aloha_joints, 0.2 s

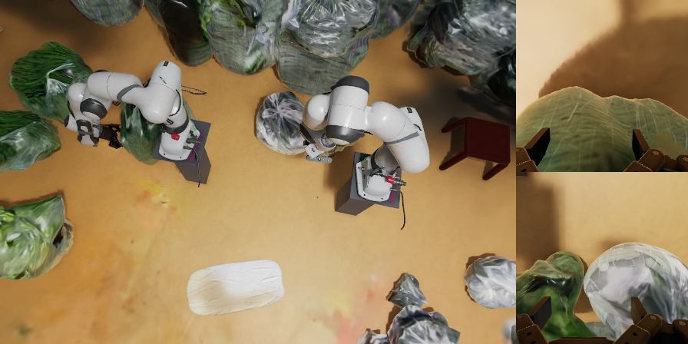R joints 106 45 -26 -140 -149 175 50, 130 -201 386, 34 3 -94, -9 100 0, 88. L joints 91 96 -1 -63 -12 128 -12, 38 930 138, 20 -50 -84, 93 37 0, 88. Camera -595 -11 1901, 32 5 -95, 20 -98 2
[1.594, 1.670, -0.023, -1.107, -0.208, 2.226, -0.202, 1.00, 1.844, 0.779, -0.446, -2.440, -2.600, 3.057, 0.878, 1.00]

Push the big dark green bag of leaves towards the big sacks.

[1.584, 1.632, -0.046, -1.210, -0.217, 2.243, -0.205, 1.00, 1.844, 0.779, -0.446, -2.440, -2.600, 3.057, 0.878, 1.00]
